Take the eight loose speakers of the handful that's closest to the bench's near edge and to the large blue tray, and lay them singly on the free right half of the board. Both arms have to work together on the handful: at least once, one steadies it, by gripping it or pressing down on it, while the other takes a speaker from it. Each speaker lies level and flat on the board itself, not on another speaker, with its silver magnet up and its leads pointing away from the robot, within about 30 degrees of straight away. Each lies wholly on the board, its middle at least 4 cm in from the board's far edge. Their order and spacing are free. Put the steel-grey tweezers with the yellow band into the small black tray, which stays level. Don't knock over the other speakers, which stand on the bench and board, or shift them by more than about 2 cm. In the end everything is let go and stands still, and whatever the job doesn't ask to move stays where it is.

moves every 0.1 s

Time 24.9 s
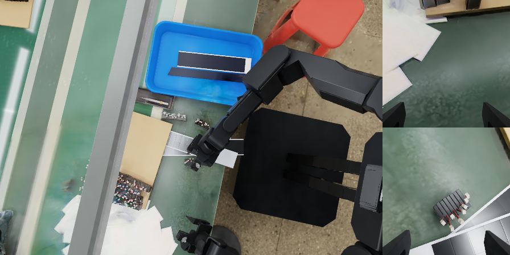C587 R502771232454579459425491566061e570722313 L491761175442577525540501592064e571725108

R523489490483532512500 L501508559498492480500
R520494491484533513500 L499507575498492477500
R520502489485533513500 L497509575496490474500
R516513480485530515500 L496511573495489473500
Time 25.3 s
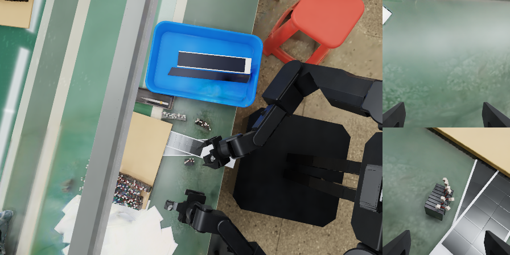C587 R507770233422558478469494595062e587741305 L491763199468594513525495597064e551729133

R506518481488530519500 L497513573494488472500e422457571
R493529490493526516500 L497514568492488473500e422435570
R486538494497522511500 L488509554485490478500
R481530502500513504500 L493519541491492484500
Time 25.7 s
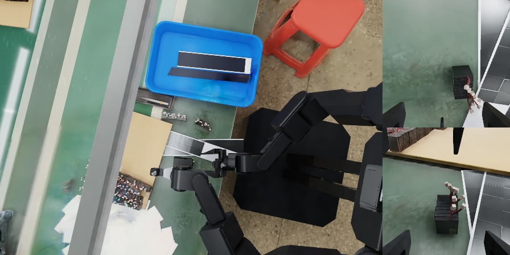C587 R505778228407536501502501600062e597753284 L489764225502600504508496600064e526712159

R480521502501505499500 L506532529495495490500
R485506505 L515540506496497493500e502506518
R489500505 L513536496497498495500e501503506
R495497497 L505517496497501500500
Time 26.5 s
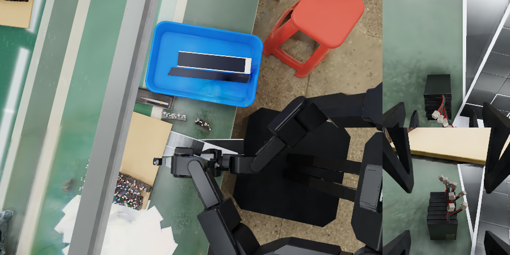C587 R501781229407536504504500600062e595753280 L493776230509600500505499600064e525712169

R497498500 L502503500
R498499501 L502502500
L502502501
L502502501
L502502500
L502502500
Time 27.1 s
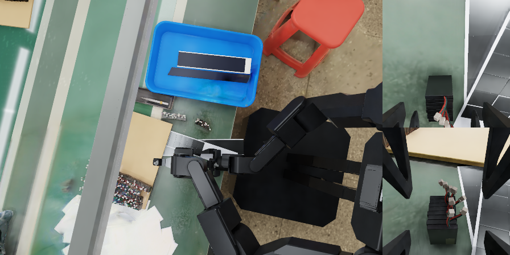C587 R500781229407536504505500600062e595753280 L493776229509600500505500600064e525712169

L502501500
L501500501
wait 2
R499500499500499499500 L499504498500499500500
R498500498 L498508497500498500500
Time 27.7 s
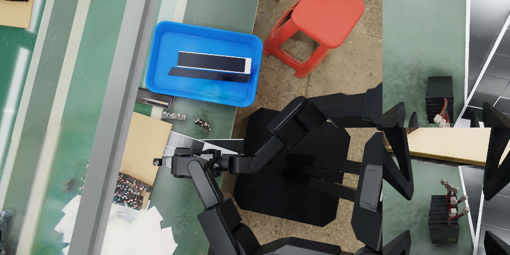C587 R500781229407536504504500600062e595753279 L493777229509600500505500600064e525712169

R498499499 L499512497
L499513498e498496503
L500507501e496493503
L496500498497501502500
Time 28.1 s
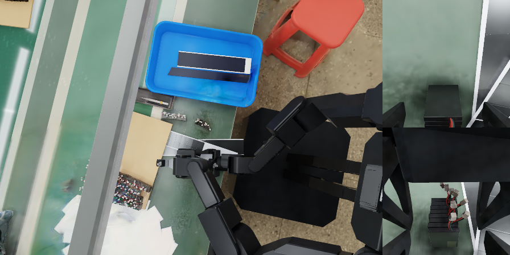C587 R500781229407536504504500600062e594753280 L495783228512599500503499600064e526713169

L491493500
L492493501
L494495501
L495495501
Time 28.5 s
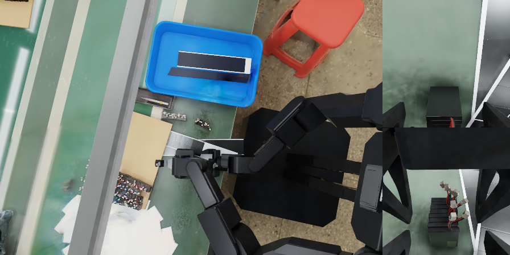C587 R500781229407536504504500600062e594753280 L494782228511599500503500600064e526712169

L495496501
L498497501
hold
L501500502
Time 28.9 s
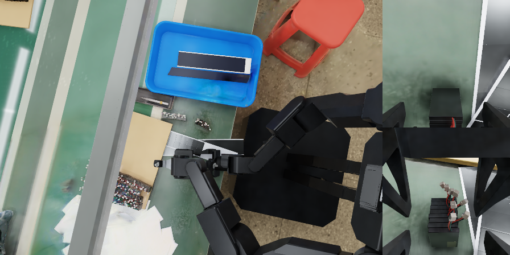C587 R500781229407536504504500600062e594753280 L493781228510600500503500600064e525712169

L500500502
L501499502
hold
hold
hold
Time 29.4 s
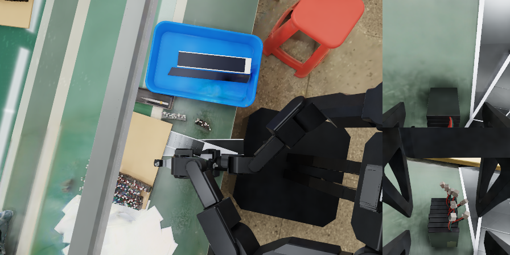C587 R500781229407536504504500600062e594753280 L493781228510600500503500600064e525712170

R500500500500499500460 L500500500500500500460
R500500500500499500460 L500500500500500500460
R500499501500500500472 L500500500500500500469
R500500502500500501492 L500500500500500500489
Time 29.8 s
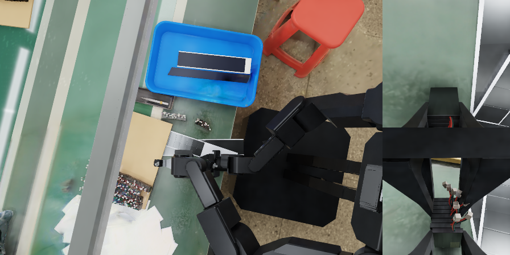C587 R500781228407536503503501600023e594753280 L493781228510600500503500600023e525712170

hold
hold
hold
L500500500500500500507
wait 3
R507496500
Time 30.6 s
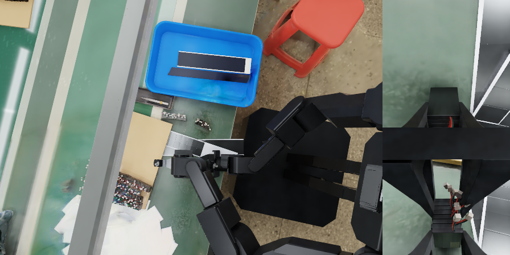C587 R499780228407536503503501600023e594753280 L493781228510600500503500600023e525712170

R513492500
R519483511500500499500
R524480520500499496500
R515476541499499495500
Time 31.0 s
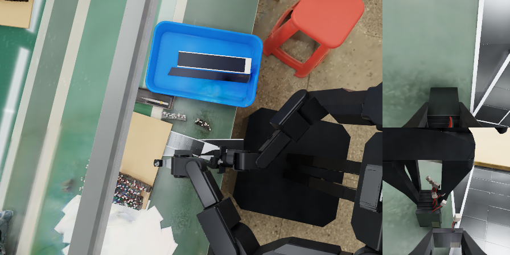C587 R505777232409540504504500600023e596753285 L493781228510600500503500600023e525712170

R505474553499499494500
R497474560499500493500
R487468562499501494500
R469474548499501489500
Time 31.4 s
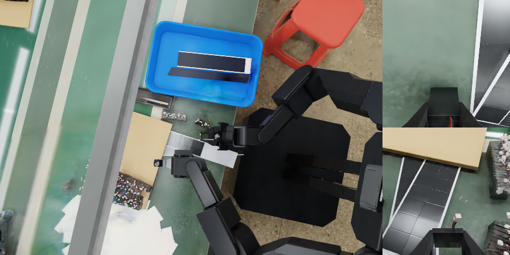C587 R506772256418557502503501600022e595745306 L493781228510600500503500600023e525712170

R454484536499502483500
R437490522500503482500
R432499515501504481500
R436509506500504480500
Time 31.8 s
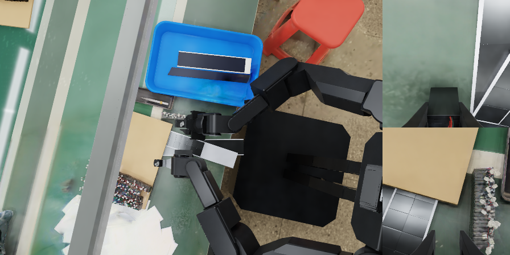C587 R485769262436577501503502600020e578733309 L493781228510600500503500600023e525712170

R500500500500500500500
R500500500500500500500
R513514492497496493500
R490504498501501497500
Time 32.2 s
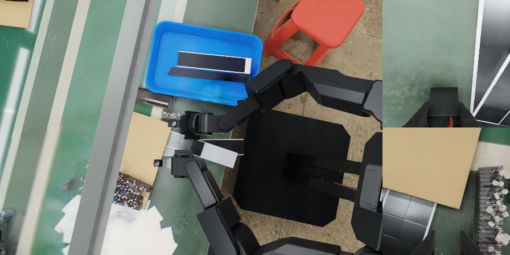C587 R485774263442581500503503600020e574732307 L493781228510600500503500600023e525712170

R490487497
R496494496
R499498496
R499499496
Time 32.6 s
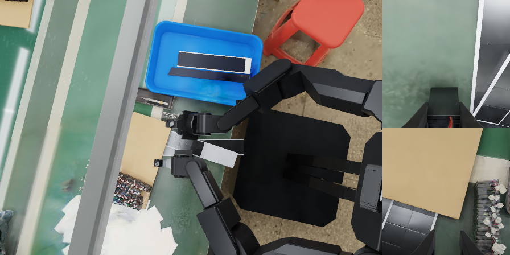C587 R482770263440580500503502600020e572730307 L493781228510600500503500600023e525712170

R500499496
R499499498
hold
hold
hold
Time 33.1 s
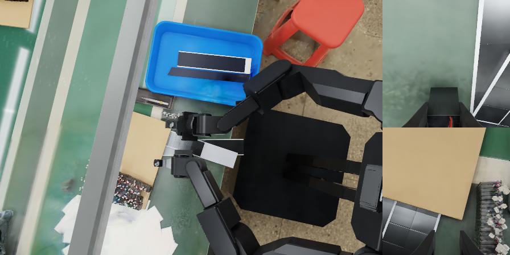C587 R482770262439579500503502600020e572730306 L493781228510600500503500600023e525712170

R506498500500501499526
R512495499500501499526
R523488497500501498516
R533485496501502497500
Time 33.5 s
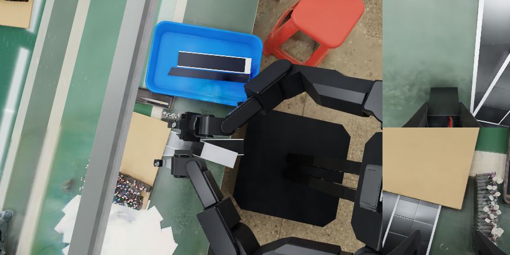C587 R487766262442581503508502600045e573731307 L493781228510600500503500600023e525712170

R546490495501502496500
R554494491501502496500
R552498487500500497500
R546502486499499497500
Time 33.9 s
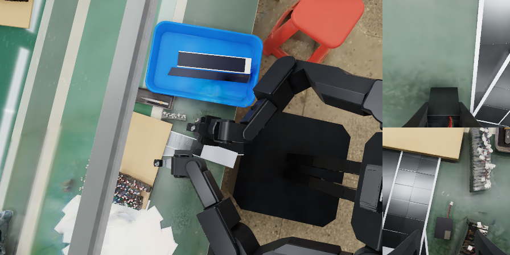C587 R505764258446584507513501599045e577732310 L493781228510600500503500600023e525712170

R533502492
R524503496500499498500e501495508
R513502501e498493508
R506501502
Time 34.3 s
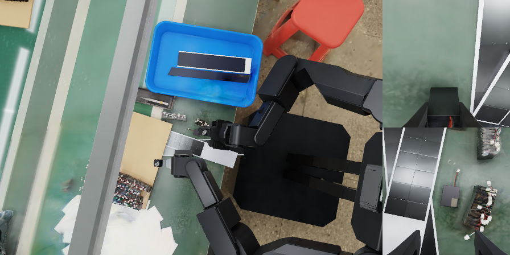C587 R513766255449586506513501599045e578733310 L493781228510600500503500600023e525712170

R499496504
R499497504
R501498504
R501498504
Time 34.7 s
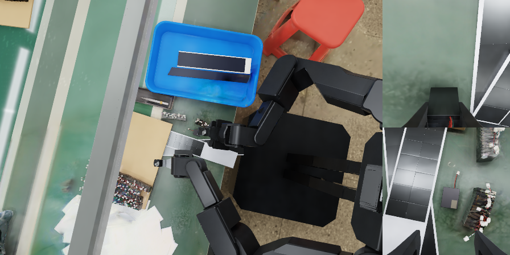C587 R513765255448585506513501599045e578733311 L493781228510600500503500600023e525712170

R500498504
R500499503
hold
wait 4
R498503500499502497491
